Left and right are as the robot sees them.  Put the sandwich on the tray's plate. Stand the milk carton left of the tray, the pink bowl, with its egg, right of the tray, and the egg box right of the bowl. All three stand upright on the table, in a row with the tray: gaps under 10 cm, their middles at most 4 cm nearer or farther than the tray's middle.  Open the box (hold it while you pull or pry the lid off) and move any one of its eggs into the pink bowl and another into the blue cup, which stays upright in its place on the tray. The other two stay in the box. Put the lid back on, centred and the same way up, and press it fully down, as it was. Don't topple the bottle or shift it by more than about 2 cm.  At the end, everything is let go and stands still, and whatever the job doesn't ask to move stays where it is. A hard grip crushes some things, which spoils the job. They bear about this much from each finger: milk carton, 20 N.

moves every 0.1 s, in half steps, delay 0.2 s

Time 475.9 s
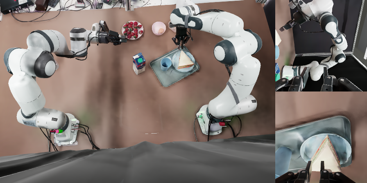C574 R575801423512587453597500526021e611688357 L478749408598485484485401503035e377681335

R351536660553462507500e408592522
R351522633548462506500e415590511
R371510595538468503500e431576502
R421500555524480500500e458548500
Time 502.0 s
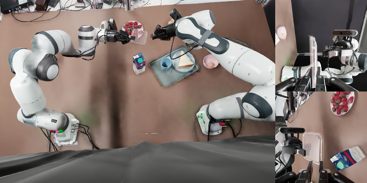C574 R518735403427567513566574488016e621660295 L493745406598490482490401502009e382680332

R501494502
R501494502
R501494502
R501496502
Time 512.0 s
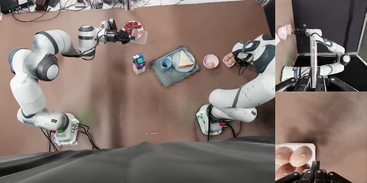C574 R686816395500600500553500415003e644666326 L493745406598490482490400502009e382680332

R502506503500500500512
R501504504500500500511
R500504503
hold
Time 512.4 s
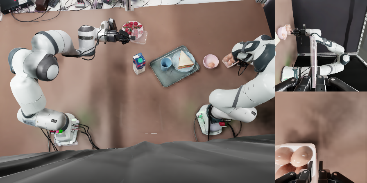C574 R687818395500600500553500415015e645667327 L493745406598490482490400502009e382680332

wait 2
R500480500
R500456500
R499450498500498500523
R497464495498498501523
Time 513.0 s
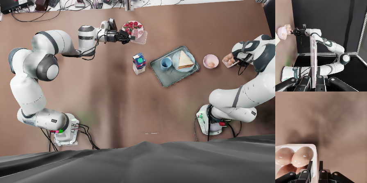C574 R687816396500600500553500415016e644667326 L493745406598490482490400502009e382680332

R489488498498484501520
R484492501500470500510
R481490504501466502500
R480492499501466502500
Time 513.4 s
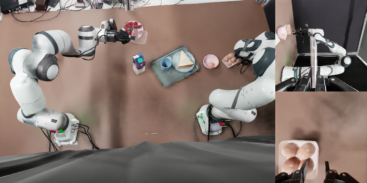C574 R686810396500600500560500420038e641664321 L493745406598490482490400502009e382680332

R480494502498466501500
R480494502500466500500
R488496501500480500500
R492498499500484500500
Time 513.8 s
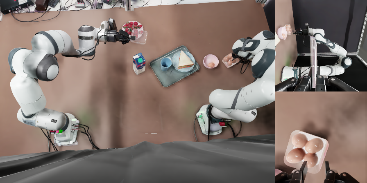C574 R682809397500600500579500439039e640664320 L493745406598490482490400502009e382680332

R488498501500476500500
R484498501500478500500
R486496500501478502500
R486496500501474502500
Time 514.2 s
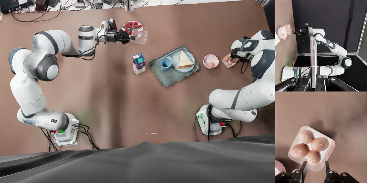C574 R679808397500600500588500452039e639664320 L493745406598490482490400502009e382680332

R488496501500482500500
R493498500
hold
hold
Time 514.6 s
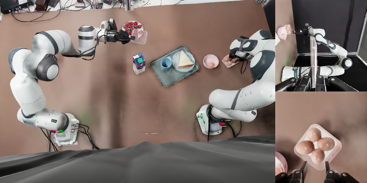C574 R677808397500600500594500465039e638663319 L493745406598490482490400502009e382680332

hold
R504514502
R506530508
R508538511
R507534510
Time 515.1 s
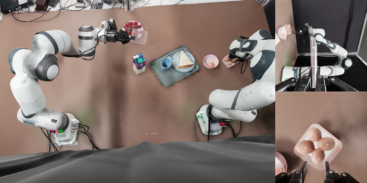C574 R677809397500600500594500465039e639664320 L493745406598490482490400502009e382680332

R503518505
R501514502
R500514503
R500516503
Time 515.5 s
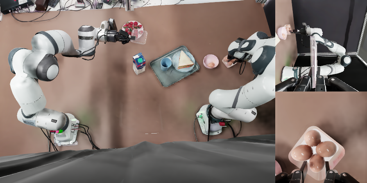C574 R678815399500600500594500465039e642666325 L493745406598490482490400502009e382680332

R501516502
R501516502
R501516502
R498512501500500500462
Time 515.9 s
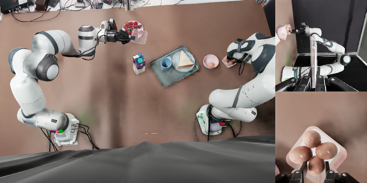C574 R678818399500600500594500465039e643667327 L493745406598490482490400502009e382680332

R498512501501502502462
R498510504501502502465
R500510503500500500466
R498510504500498500466
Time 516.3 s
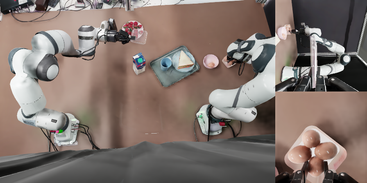C574 R678819399500600500593500464034e643667328 L493745406598490482490400502009e382680332

R498508504500500500466
R500508503
R500508503
R498508504
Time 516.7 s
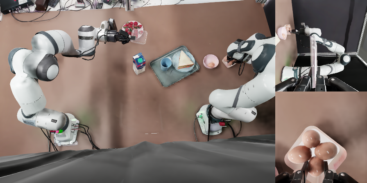C574 R678819399500600500594500465034e643667328 L493745406598490482490400502009e382680332

R498508504
R500510503
R500508503
R498508504
R498508504
R500508503
R500494503
R498478504
R497448502
R497428500
R477416502
R456416504
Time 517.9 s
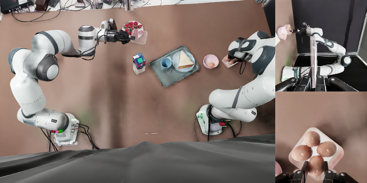C574 R679812399500600500593500464034e640665323 L493745406598490482490400502009e382680332

R444436507
R450456505
R477488502
R494500502
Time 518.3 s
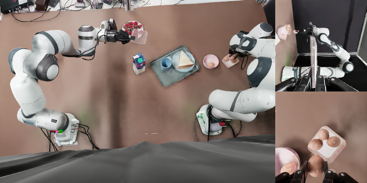C574 R670796400500600500594500465034e632661312 L493745406598490482490400502009e382680332

hold
hold
hold
hold
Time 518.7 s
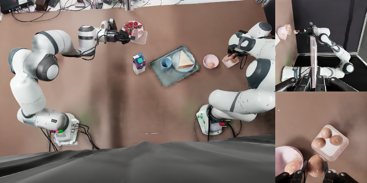C574 R669796400500600500593500464034e631661311 L493745406598490482490400502009e382680332

R483506507e500500503
R442518518e501502512
R395534527e497504519
R372542523e493504525
R389538512e492504523
R430524505e495502513
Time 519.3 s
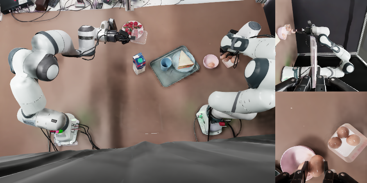C574 R657799404500600500594500465034e631661313 L493745406598490482490400502009e382680332

R474508501e501500504
R504500499
R507498500
hold
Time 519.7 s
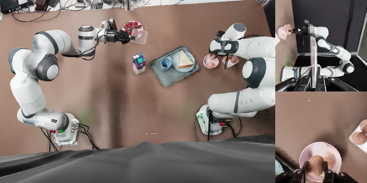C574 R641805406500600500593500464034e629662316 L493745406598490482490400502009e382680332

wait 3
R499520498
R498540497
R498536501
R500530503
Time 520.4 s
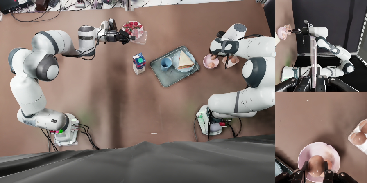C574 R641806405500600499593500464034e630662317 L493745406598490482490400502009e382680332

R500522503
R500530500
R501530502
R501516502
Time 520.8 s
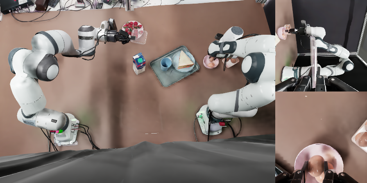C574 R641813405500600499593500464034e631664323 L493745406598490482490400502009e382680332

R501510502
R501512502
R501518502
R501518502
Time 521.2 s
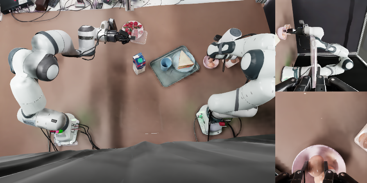C574 R641816405500600500593500465034e631665326 L493745406598490482490400502009e382680332

R501516502
R501508502500500500514
R501504502500500500506
R501502502500500500506
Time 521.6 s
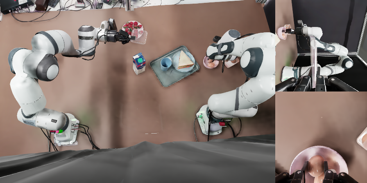C574 R640819405500600500593500465034e632666329 L493745406598490482490400502009e382680332

hold
hold
hold
hold
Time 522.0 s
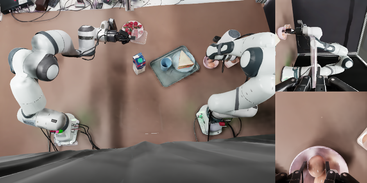C574 R640820405500600500593500464040e632666329 L493745406598490482490400502009e382680332

hold
R501478502
R501456502
R500446497
R498454494
R513476494500496500500
R529482492500490500500
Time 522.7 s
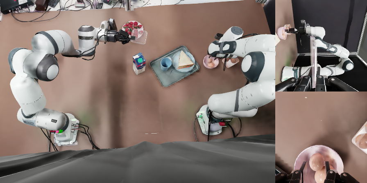C574 R641812406500600500593500465040e631664323 L493745406598490482490400502009e382680332

R554490489500486500500
R568494489498482501500
R560498492498484501500
R559498493500484503500
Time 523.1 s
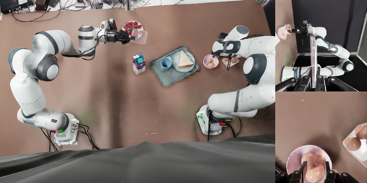C574 R647809405501600500596499471040e631663320 L493745406598490482490400502009e382680332

R559498493501482502500
R566500490500484500500
R563500493500484500500
R553500495498484501500
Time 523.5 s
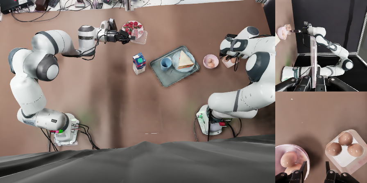C574 R662808403500600500599500485040e634663320 L493745406598490482490400502009e382680332

R545498495498488501500
R535498498500490500500
R520500498501494502500
R518500497501496502500
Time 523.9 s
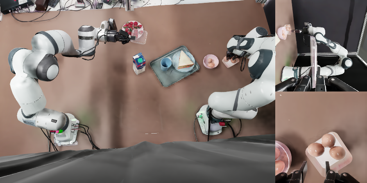C574 R674808402500600500600500496040e637664321 L493745406598490482490400502009e382680332

R518500497500494500500
R516500499
R513500498498496501500
R516498499
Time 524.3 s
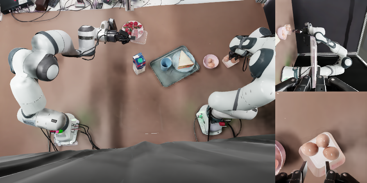C574 R678808401500600500600500500040e638664322 L493745406598490482490400502009e382680332

R513498498500496500500
R513500498
R506502498
hold
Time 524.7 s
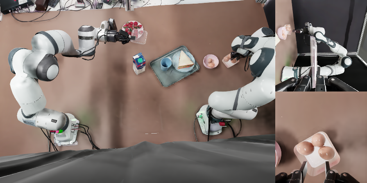C574 R681808401500600500600500502040e639664322 L493745406598490482490400502009e382680332

hold
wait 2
R498508521
R497516541
R497526548
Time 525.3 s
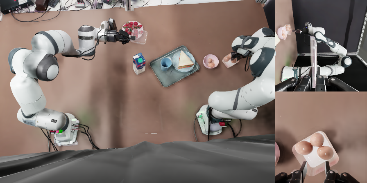C574 R681808401501600500600499503040e639665324 L493745406598490482490400502009e382680332

R498526536
R500518524
R498510518
R498514511
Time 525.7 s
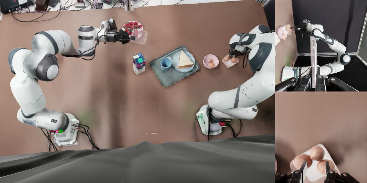C574 R681813409501600500600499503040e641668331 L493745406598490482490400502009e382680332

R498516501
R500518500
R500510500
R498508501
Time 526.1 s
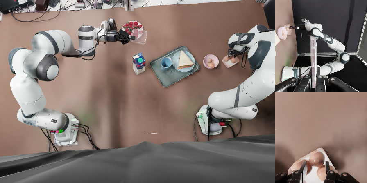C574 R681815411501600500600499503040e642669334 L493745406598490482490400502009e382680332

R498510501
R500516500
R500516500
R500516500501498502461
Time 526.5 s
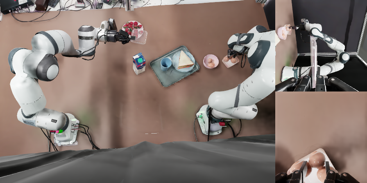C574 R681817411501600500600499503040e642670335 L493745406598490482490400502009e382680332

R500516500501498502461
R500514500498500501464
R499508498498500501468
R500508497498500501468
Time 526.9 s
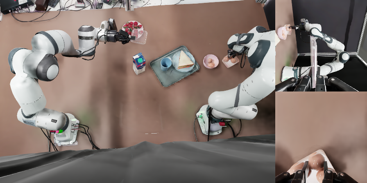C574 R681818411500600501600500503032e643671336 L493745406598490482490400502009e382680332

R500508497500500500468
R499508498
R499508498
R500508497
R500508497
R499508498
R499508498
R500508497
R500508497
R499508498
R499492498
R500476497
R499444498
R498420494
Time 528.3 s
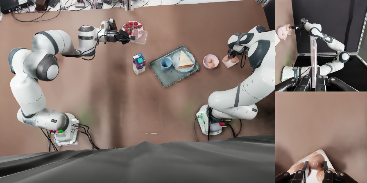C574 R681817411500600500600500504032e642670334 L493745406598490482490400502009e382680332

R481404491
R468398488
R450400488
R444402486
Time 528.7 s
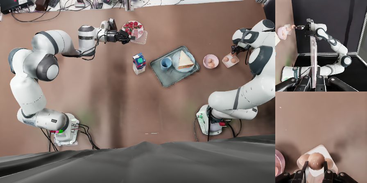C574 R679800411500600501600500504032e638665324 L493745406598490482490400502009e382680332

R452426487
R463442489
R485476493
R496494498
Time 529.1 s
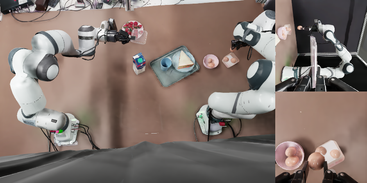C574 R669782409500600501600500504032e632661309 L493745406598490482490400502009e382680332

R502504499
hold
hold
hold
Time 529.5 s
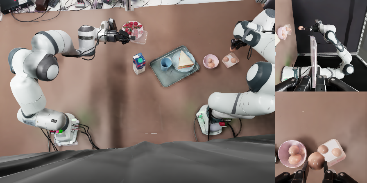C574 R667780409500600500600500504032e631661307 L493745406598490482490400502009e382680332

R490500502e498500501
R460502513e498500504
R416504527500498500490e494500509
R374508537500496500490e492502513
R344512535500494500490e487502516
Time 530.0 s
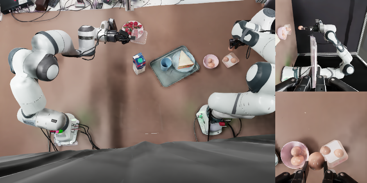C574 R662780411500600500600500504032e631661308 L493745406598490482490400502009e382680332

R321514527500494500490e485502518
R301514512500494500490e481502518
R287516492500494500490e479502515
R285516472500494500490e475502513
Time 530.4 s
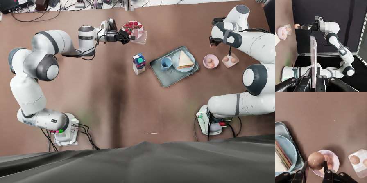C574 R633782417500600500600500508032e628661310 L493745406598490482490400502009e382680332

R293516452500494500490e472502509
R309514436500494500490e473502507
R328512425500494500490e475502503
R353512422500496500490e477502502
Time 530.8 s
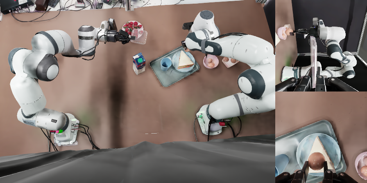C574 R582785409500600500599500514032e622661312 L493745406598490482490400502009e382680332

R385510429500496500490e481502501
R421508446e486502500
R457504469e493502500
R487502492e498500501
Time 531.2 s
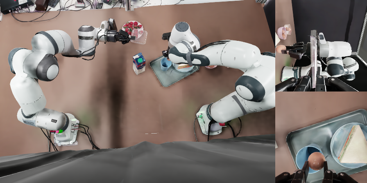C574 R554787394500600500598500518032e617662311 L493745406598490482490400502009e382680332

hold
hold
hold
hold
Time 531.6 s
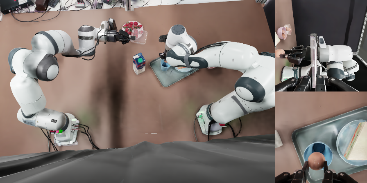C574 R549788390500600500598500518032e616662311 L493745406598490482490400502009e382680332

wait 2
R503516498
R506534498
R506546498
R501544502
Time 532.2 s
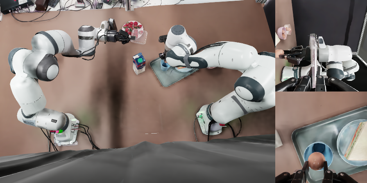C574 R549790390500600500598500518032e616662312 L493745406598490482490400502009e382680332

R500538500
R500538500
R500524500
R500520500
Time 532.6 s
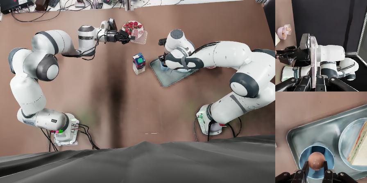C574 R550798390500600500598500518032e613663316 L493745406598490482490400502009e382680332

R502520499
R502526499
R500518500
R500510500
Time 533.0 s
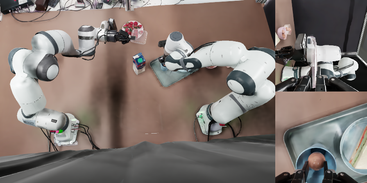C574 R550803390500600500598500518032e611664319 L493745406598490482490400502009e382680332

R500508500
R500514500
R500516500
R502516499
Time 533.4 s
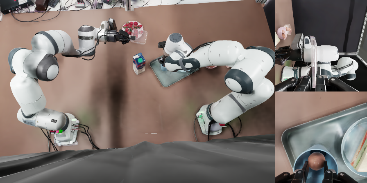C574 R549806390500600500598500518032e609665321 L493745406598490482490400502009e382680332

R502510499
R502504499500500500514
R500500500500500500505
R500500500500500500505
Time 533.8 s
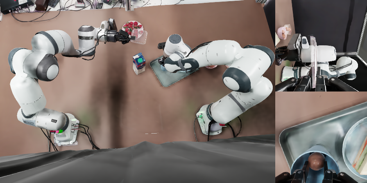C574 R550809390500600500598500518032e608666322 L493745406598490482490400502009e382680332

hold
hold
hold
R500484500500500500492
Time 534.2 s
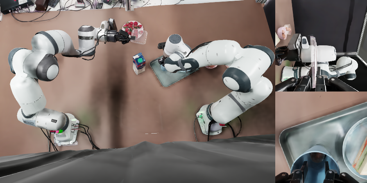C574 R550809390500600500598500518037e608666322 L493745406598490482490400502009e382680332

R500470500500500500492
R502446499
R503436498
R502442496
